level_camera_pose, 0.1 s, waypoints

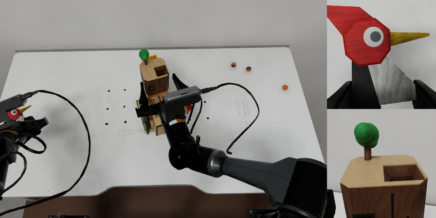R -20 575 362, -30 2 95, 95 2 30, 86. L -415 664 271, -26 77 58, 90 -3 44, 51. Camera 850, -1 90 44, 100 1 0
R495644341470502595595502530086 L396666318474577558590497544051

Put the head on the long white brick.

R495645338469504595595503531086 L399662317475575562590496542010
